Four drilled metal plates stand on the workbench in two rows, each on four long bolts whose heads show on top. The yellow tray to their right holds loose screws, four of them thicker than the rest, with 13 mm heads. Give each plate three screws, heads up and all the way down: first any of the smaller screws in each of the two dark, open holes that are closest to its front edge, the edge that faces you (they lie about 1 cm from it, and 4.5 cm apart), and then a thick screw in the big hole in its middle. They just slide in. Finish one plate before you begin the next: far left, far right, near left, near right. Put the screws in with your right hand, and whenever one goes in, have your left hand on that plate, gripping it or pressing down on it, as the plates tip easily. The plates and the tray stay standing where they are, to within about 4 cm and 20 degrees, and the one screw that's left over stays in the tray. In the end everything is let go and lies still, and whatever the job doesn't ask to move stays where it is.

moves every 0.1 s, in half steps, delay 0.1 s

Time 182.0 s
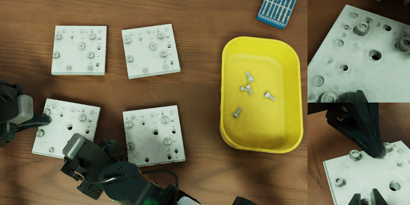C572 R462667276422538549553499585008 L449672290579560509516493401000

L496524487493504509500
R495498491498494500500 L496524487493504509500
R490498485496490501500 L496524487493504509500
R492504485496490501500 L496524487493504509500
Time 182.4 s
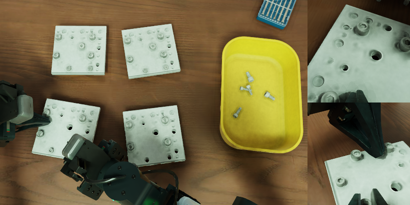C572 R462667275421538548551500586008 L449672290579560509516493401000

R495508491496494499500 L496524487493504509500
R499514494 L496524487493504509500
R501518496497498496500 L496524487493504509500
R502520498 L496524487493504509500
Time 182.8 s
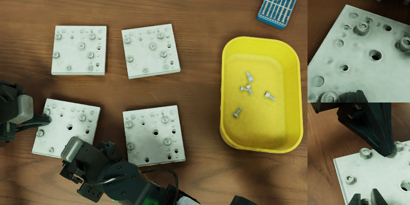C572 R461669274419539545549501587008 L449672290579560509516493401000

R502518498 L496524487493504509500
R502520498497500496500 L496524487493504509500
R502516500 L496524487493504509500
R502518500 L496524487493504509500
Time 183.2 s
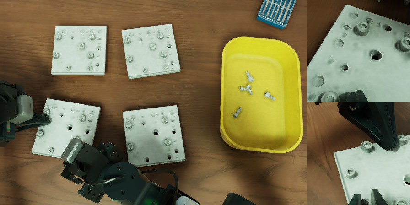C572 R461670274420540544548501587008 L449672290579560509516493401000

R502520500 L496524487493504509500
R502520500498502498500 L496524487493504509500
R502522500 L496524487493504509500
R504522501 L496524487493504509500
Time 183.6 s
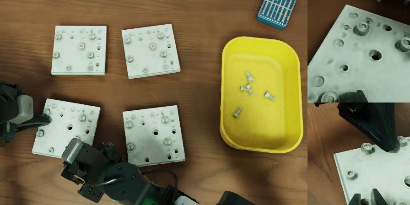C572 R461671274419538545549501587008 L449672290579560509516493401000

R504518499495500495500 L496524487493504509500
R502512498497500496500 L496524487493504509500
R502510498 L496524487493504509500
R502510498 L496524487493504509500
R502510498 L496524487493504509500
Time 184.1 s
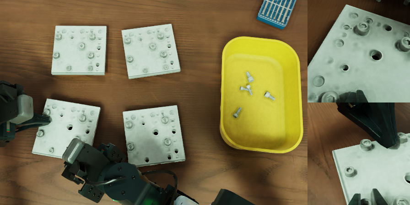C572 R461672274420539545549501587008 L449672290579560509516493401000

R502506498 L496524487493504509500
R502506498 L496524487493504509500
R502504498 L496524487493504509500
L496524487493504509500
L496524487493504509500
L496524487493504509500
L496524487493504509500
R500500500500500500514 L496524487493504509500
R500498500500500500506 L496524487493504509500
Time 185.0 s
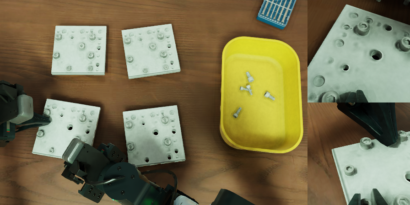C572 R462673273420542544549501587015 L449672290579560509516493401000

R496480503503500506500 L496524487493504509500
R491458509508502513500 L496524487493504509500
R489432511512500518500 L496524487493504509500
R484408512515500524500 L496524487493504509500
